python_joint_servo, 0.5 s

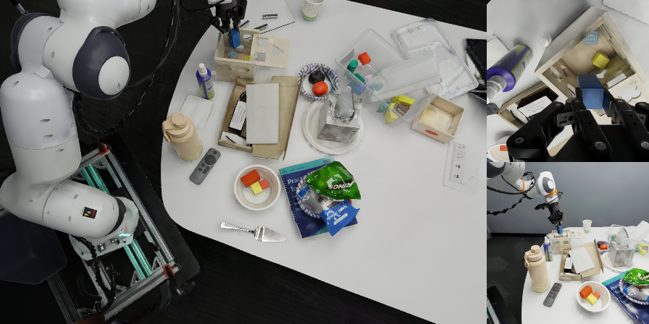R joints 40 37 -15 -83 -5 113 110, 632 291 206, 3 -22 -97, 99 15 -1, 29. Camera 280 -306 1076, 15 23 -96, 84 -55 0
arm.servo_j([0.695, 0.639, -0.254, -1.442, -0.080, 1.980, 1.920])
arm.gripper.move(0.029)

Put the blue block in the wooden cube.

arm.servo_j([0.766, 0.819, -0.316, -1.357, -0.192, 1.983, 2.015])
arm.gripper.move(0.000)
